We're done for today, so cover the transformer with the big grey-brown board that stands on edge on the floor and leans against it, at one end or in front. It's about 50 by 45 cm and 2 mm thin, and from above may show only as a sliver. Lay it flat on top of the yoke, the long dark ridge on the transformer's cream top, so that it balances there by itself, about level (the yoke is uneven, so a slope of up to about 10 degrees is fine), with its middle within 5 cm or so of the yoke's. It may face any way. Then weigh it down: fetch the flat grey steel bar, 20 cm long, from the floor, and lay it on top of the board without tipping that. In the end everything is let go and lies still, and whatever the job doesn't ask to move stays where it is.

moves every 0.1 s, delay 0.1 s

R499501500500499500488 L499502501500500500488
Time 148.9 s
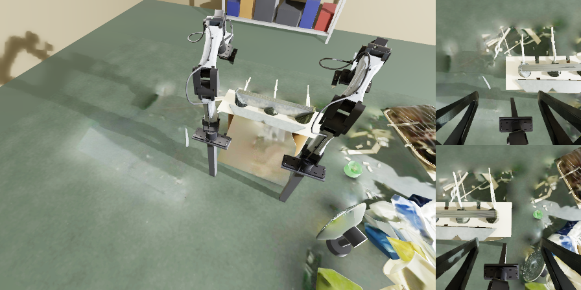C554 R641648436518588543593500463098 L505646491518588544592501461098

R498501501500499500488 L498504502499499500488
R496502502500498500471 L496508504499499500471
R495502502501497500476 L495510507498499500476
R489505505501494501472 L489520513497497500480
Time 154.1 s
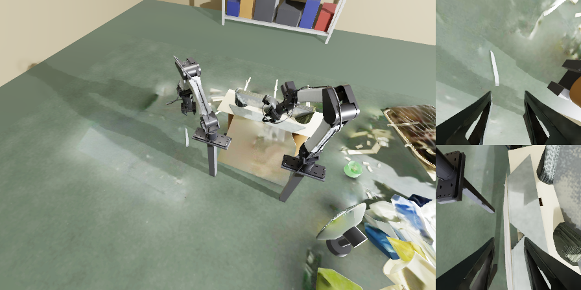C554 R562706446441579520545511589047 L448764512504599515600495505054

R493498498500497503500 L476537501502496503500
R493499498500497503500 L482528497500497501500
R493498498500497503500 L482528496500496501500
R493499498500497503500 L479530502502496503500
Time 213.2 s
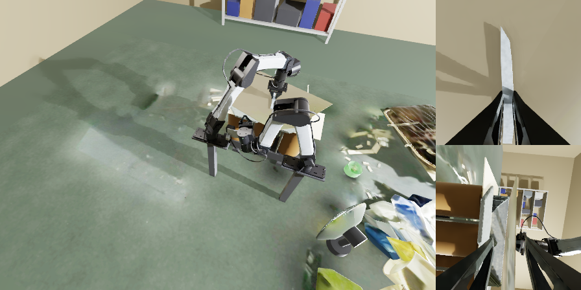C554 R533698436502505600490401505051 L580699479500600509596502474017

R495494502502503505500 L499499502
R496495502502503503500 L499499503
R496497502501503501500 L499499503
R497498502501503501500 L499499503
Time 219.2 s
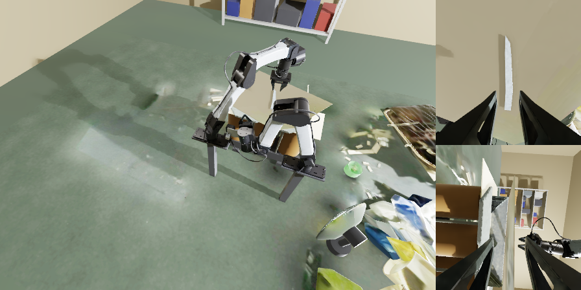C554 R533698436502505600492400505051 L580682478500600509597502475038

R496495502502503504500
R496495502502503504500
R496497502501503502500
R497499502501503501500
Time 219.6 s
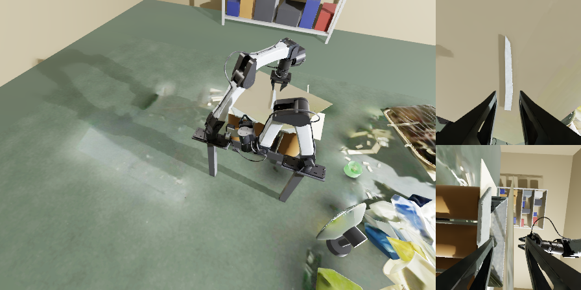C554 R533697436502504600493400504051 L580682478500600509597502475038

R497498502501503502500
R496497502501503503500
R497498502501503502500
R496497502501503503500
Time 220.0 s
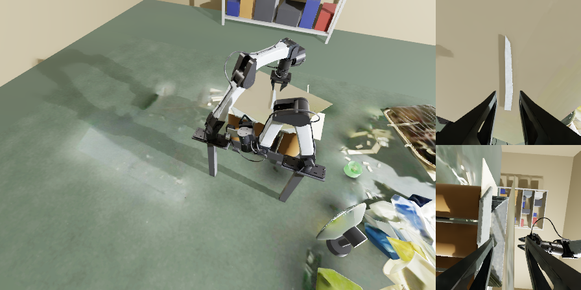C554 R533697436502505600492400505051 L580682478500600509597502475038

R496497502501503503500
R496496502501503503500
R496496502501503504500
R496495502502503504500
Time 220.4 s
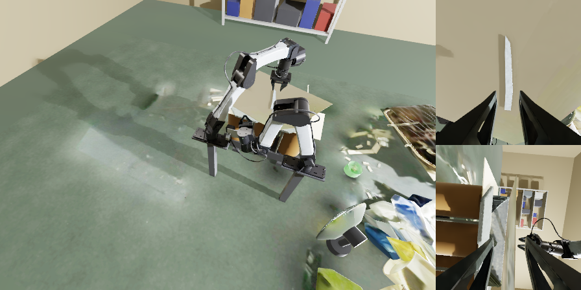C554 R533698436502505600490401505051 L580682478500600509597502475038

R496494502502503505500
R496496502501503503500
R497498502501503501500
R496496502501503503500
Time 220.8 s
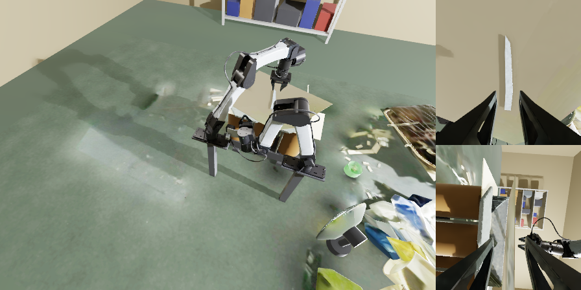C554 R533698436502505600491400505051 L580682478500600509597502475038

R496495502502503504500
R496496502501503503500
R496496502501503502500
R496497502501503502500
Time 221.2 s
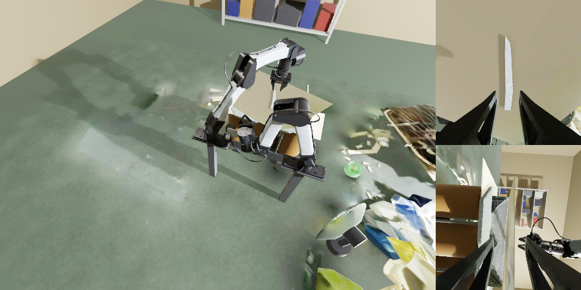C554 R533698436502505600491400505051 L580682478500600509597502475038

R496495502502503505500
R496495502502503505500
R496496502501503503500
R497498502501503501500
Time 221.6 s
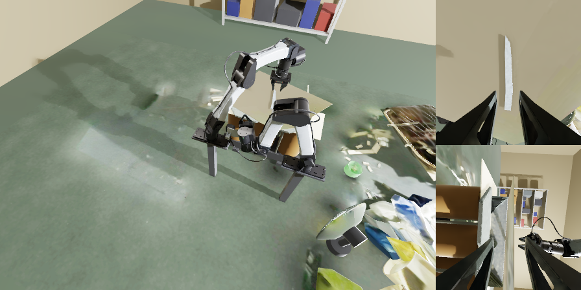C554 R533697436502505600493400505051 L580682478500600509597502475038

R496497502501503502500
R496496502501503503500
R496496502501503503500
R496495502502503504500
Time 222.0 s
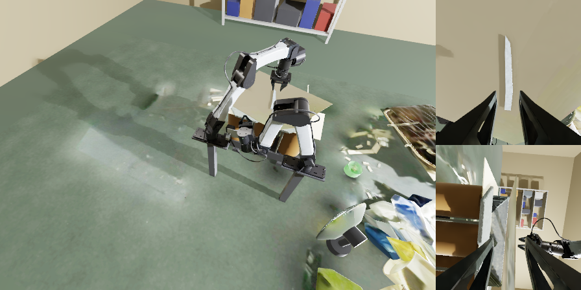C554 R533698436502505600491401505051 L580682478500600509597502475038

R496494502502503505500
R496496502501503503500
R497498502501503501500
R496496502501503503500
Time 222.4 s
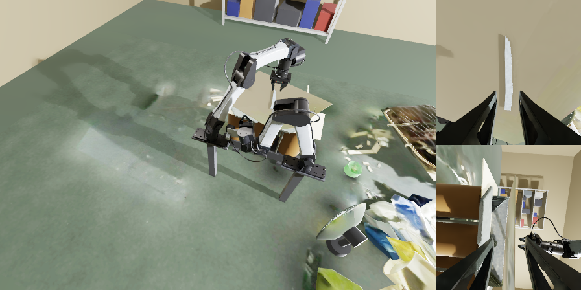C554 R533698436502505600491401505051 L580682478500600509597502475038

R496495502502503503500
R496496502501503503500
R496496502501503502500
R496497502501503502500
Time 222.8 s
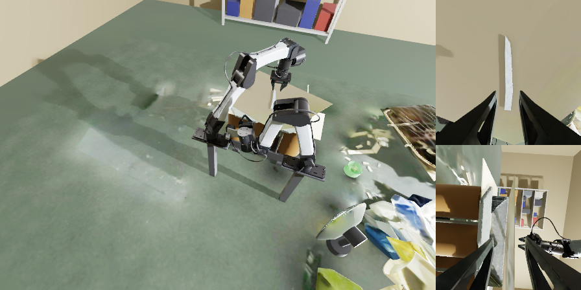C554 R533698436502505600491401505051 L580682478500600509597502475038

R496494502502503505500
R496494502502503505500
R496496502501503503500
R496497502501503502500
